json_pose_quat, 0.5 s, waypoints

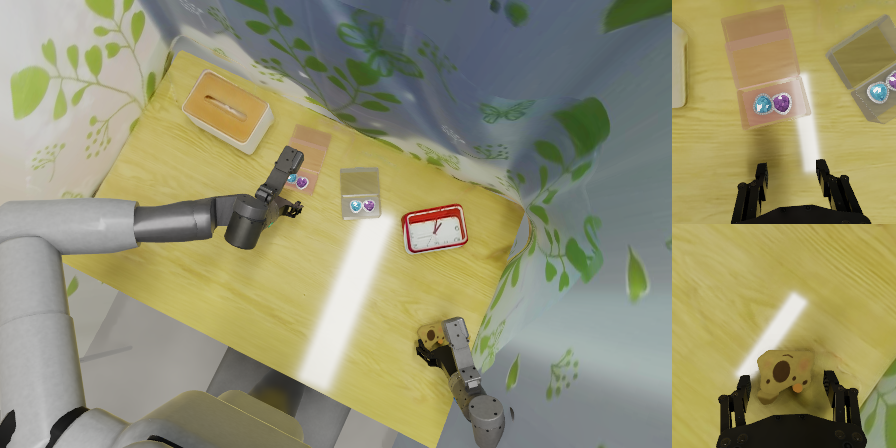R 317 -283 57, 38 32 -87, 65 -76 1, 72. L 453 165 115, 40 -1 -92, -2 -100 0, 49. Camera 308 -30 1096, 14 7 -99, 43 -90 0
{"right": {"position": [0.317, -0.283, 0.057], "rotation": [0.087, -0.905, -0.338, -0.243], "gripper": 0.072}, "left": {"position": [0.453, 0.165, 0.115], "rotation": [0.002, 0.979, -0.009, 0.204], "gripper": 0.049}}

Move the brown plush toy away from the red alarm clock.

{"right": {"position": [0.316, -0.282, 0.020], "rotation": [0.085, -0.914, -0.312, -0.245]}}
